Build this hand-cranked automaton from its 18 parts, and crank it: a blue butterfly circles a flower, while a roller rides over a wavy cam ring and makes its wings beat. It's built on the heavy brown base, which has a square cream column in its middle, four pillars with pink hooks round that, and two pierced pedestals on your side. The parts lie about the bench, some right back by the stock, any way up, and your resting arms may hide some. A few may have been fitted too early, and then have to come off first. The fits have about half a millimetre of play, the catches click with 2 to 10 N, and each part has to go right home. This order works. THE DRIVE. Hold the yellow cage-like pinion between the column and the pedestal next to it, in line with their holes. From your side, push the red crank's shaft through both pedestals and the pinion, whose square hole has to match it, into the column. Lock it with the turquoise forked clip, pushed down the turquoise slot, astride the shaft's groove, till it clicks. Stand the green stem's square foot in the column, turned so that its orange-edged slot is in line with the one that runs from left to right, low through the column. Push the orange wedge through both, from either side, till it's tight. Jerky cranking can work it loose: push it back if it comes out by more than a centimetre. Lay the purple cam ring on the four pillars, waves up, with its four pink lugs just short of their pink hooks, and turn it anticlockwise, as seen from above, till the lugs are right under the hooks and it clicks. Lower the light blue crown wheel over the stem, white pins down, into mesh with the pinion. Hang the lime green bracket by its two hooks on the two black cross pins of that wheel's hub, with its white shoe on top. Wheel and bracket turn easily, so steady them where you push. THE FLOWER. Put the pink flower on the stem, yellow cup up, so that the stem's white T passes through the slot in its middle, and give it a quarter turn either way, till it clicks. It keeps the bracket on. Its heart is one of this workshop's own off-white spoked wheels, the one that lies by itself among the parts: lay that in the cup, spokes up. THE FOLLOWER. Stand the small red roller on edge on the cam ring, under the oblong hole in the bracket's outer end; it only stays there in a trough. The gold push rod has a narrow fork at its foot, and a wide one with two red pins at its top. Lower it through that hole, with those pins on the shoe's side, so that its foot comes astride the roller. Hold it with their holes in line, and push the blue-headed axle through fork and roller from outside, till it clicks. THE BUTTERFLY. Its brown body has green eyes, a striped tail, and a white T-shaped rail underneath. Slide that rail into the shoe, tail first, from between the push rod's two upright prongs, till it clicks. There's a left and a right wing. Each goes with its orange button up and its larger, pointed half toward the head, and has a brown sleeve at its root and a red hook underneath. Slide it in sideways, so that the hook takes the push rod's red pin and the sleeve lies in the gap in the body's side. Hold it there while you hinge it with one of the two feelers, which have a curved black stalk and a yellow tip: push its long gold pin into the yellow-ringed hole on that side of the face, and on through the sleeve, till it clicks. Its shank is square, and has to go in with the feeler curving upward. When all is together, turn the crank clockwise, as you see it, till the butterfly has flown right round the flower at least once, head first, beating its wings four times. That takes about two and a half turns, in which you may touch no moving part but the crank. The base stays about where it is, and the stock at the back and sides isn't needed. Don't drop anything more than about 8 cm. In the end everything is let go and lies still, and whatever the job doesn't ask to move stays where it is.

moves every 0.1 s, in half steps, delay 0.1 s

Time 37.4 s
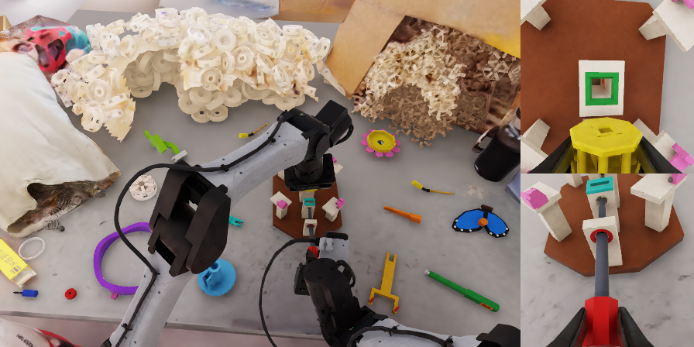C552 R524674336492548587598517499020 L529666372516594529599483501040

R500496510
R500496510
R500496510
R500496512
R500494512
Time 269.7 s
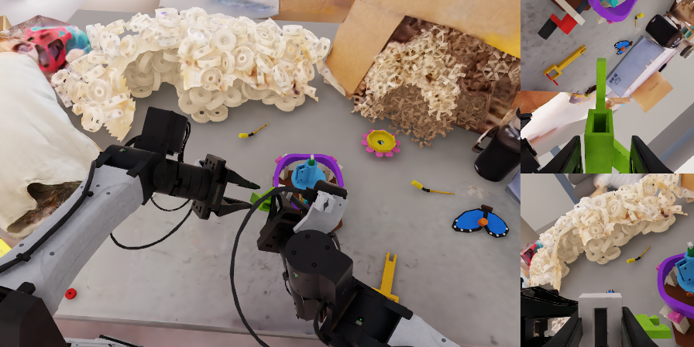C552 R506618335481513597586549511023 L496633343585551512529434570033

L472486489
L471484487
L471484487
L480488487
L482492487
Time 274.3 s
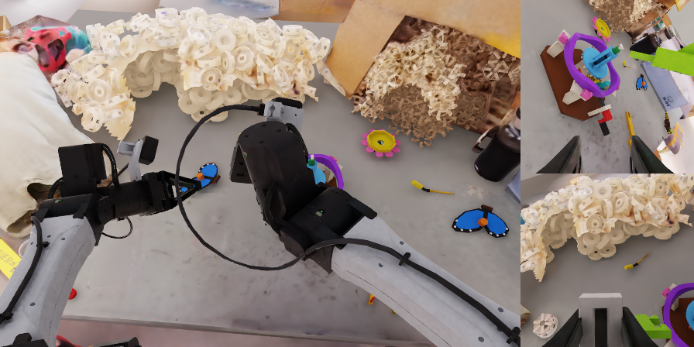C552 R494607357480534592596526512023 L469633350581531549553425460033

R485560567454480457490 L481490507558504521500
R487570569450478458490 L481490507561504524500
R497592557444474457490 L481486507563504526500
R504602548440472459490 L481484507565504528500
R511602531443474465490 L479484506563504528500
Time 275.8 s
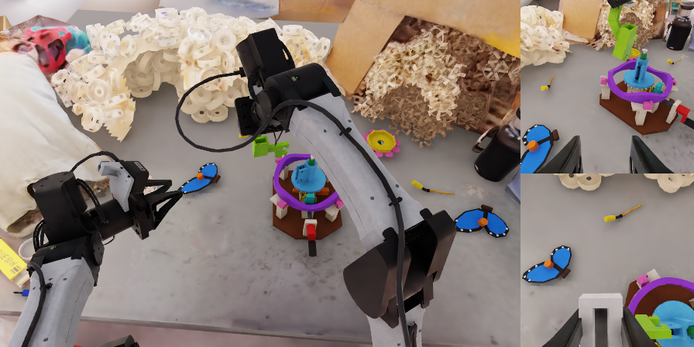C552 R496622381481577561596503527023 L460634349575517564566492425033

R509582490470492489490 L500490502511500504500
R508586487470494491490 L500492502509500505500
R506578487472494492490 L500494500507500503500
R508570488476496492490
R508570488478496491490
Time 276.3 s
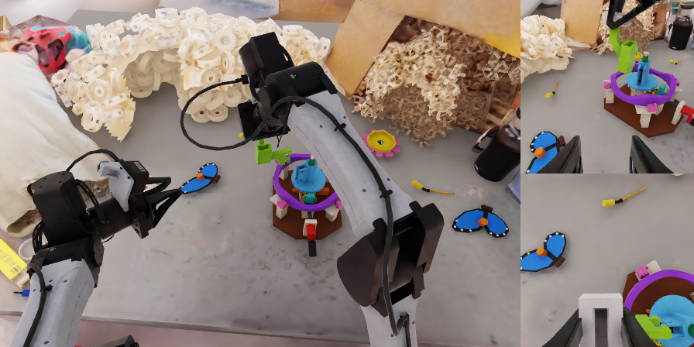C552 R497627381482581555596502528023 L460633349574515565566498425033

R508572488478496491490
R508576488476496492490
R509574490477496494490
R509570490479498493490
R506568489479498493490
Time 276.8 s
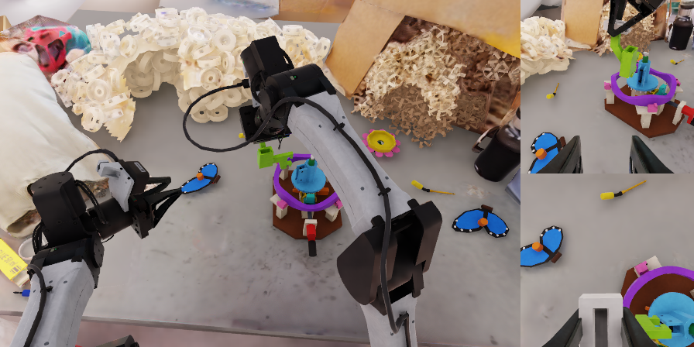C552 R498630382482583553596502528023 L460633349574515565566498425033

R504564489481498493490
R504560489481496493490
R504560489481496493490
R504560489481498493490
R504554489483498495490
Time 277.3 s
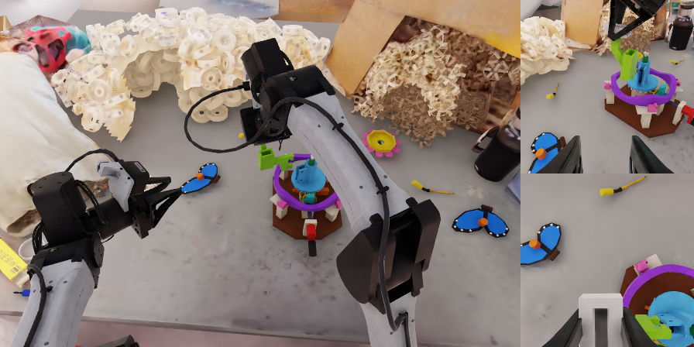C552 R498633382483584551596502529023 L460633349574515565566498425033

R504538487487498496490
R505516491494498499490
R501498496
R500492498
R500490500
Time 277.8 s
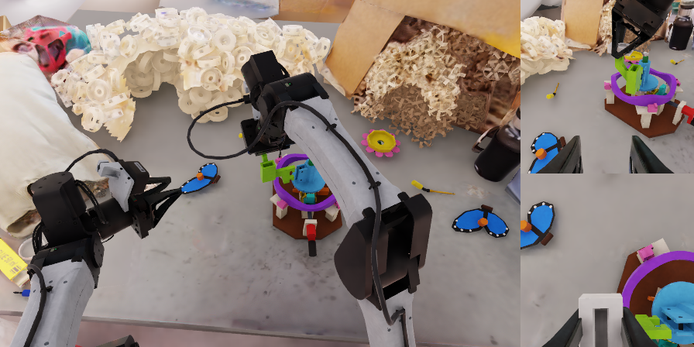C552 R498640380484588545595502530023 L460633349574515565566498425033

R500490500
R500492500
R500492500
R500492500
R500492500
R500492500
R500492500
R500492500
R500492500
R500492500
R500492500
R500492500
R500492500
R500494500
R504492501
R507494503
R509498505
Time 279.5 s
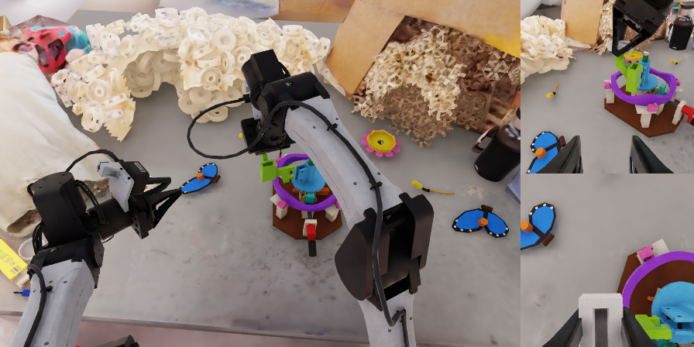C552 R498638380484588546595502530023 L460633349574515565566498425033

R511500506
R507500505
R505500503
hold
hold
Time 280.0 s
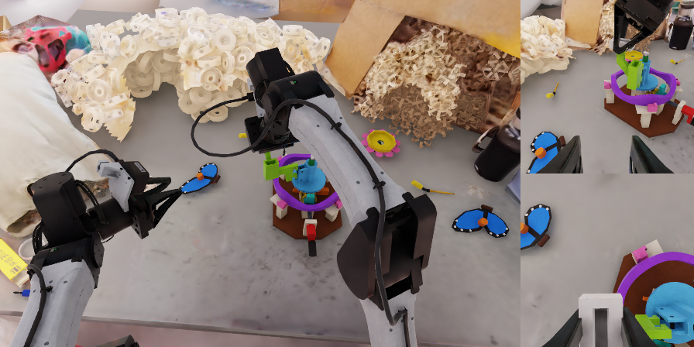C552 R500638381484588546595502530023 L460633349574515565566498425033

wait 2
R502500502
hold
R505500503
R502500502
R502500502
R504500501
R507500503500502498490
R509500505
R511500504
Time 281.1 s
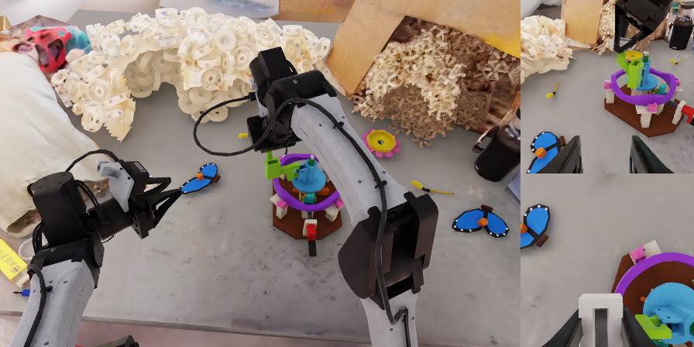C552 R501638381484588546596502530023 L460633349574515565566498425033

R509500503
R506500501
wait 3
R502500500
R504500501
R506500501
R508500501502500500490
R511500502
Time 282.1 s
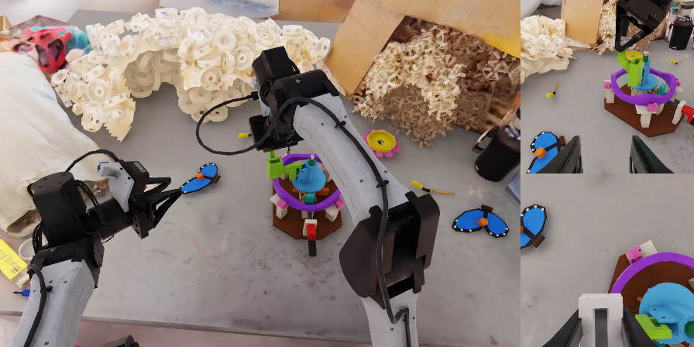C552 R502638382484588546596502529023 L460633349574515565566498425033

R510500500
R509500503
R507502503500498502490
R507502503
R507502503
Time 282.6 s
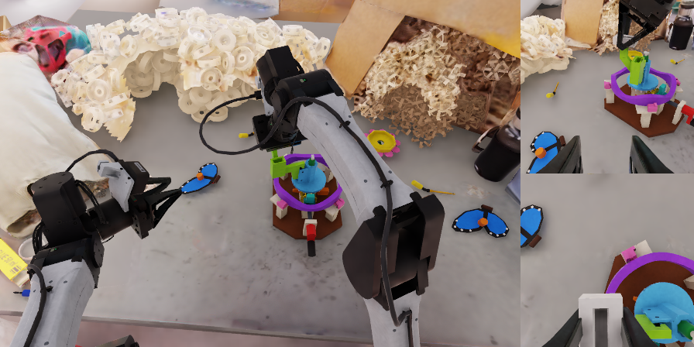C552 R504638382484587546596501529023 L460633349574515565566498425033

R502504502
R500506500
R500506500
R500504500
hold
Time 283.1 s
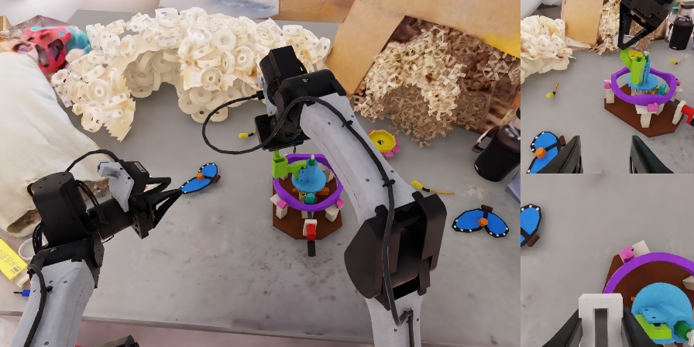C552 R505638382484587546595502530023 L460633349574515565566498425033

hold
R500502498500498502490
R499500496502496502490
R499502496
hold
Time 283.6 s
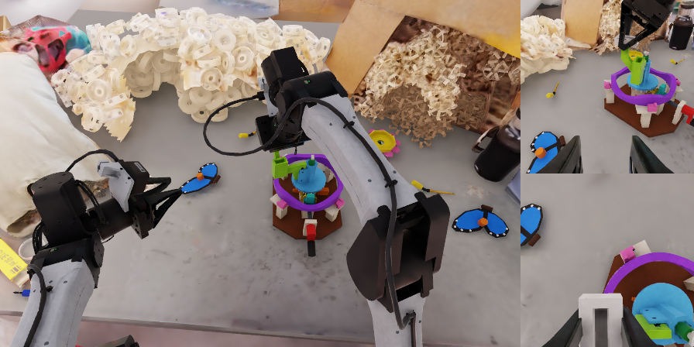C552 R505638381483587546595502531023 L460633349574515565566498425033

R498504500
R498508500
R498508500
R498510500
R498514500
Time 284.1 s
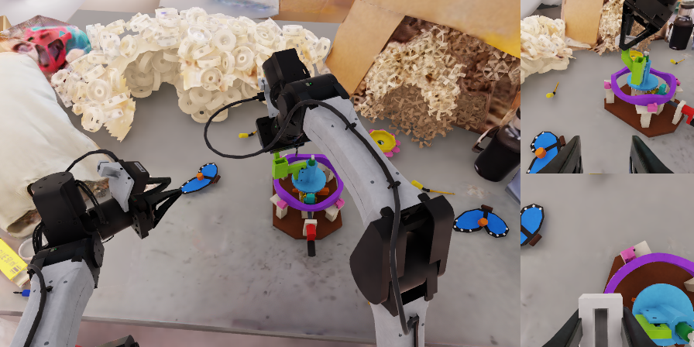C552 R505638381482586547595502532023 L460633349574515565566498425033

R498516500
R498518502
R498522502
R498524502496498499490
R498528500494498499490
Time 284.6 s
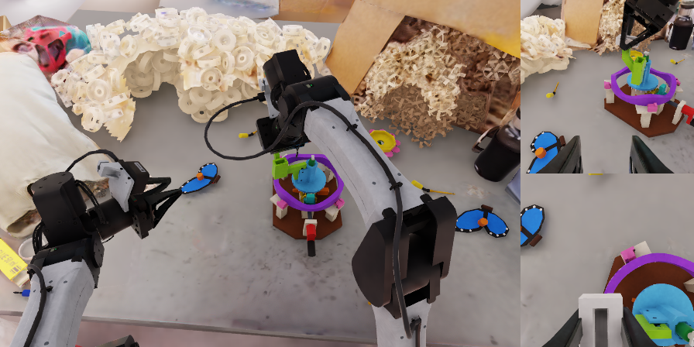C552 R505638381482586548595502532023 L460633349574515565566498425033

R498532500492500499490
R500536500491500497490
R500536500491500497490
R500536502491500497490
R500536502491500497490
R500534502491500497490
R500534502491500497490
R500536502491500497490
R500534502491500497490
R500534500491500497490
R500532500491500497490
R500532500491500497490
R500528500493502497490
R503512495
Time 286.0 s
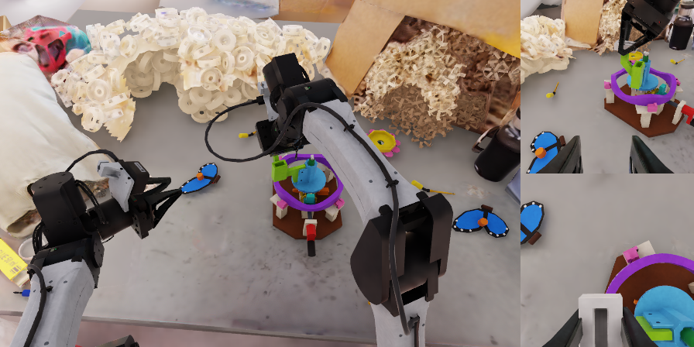C552 R505641381481587546594503533023 L460633349574515565566498425033

R503512495
R499504496498500498490
R498498498500500500490
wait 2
R500498498500500500518
R500498498500502500518
R500498498500502500516
R498488498
R498480498
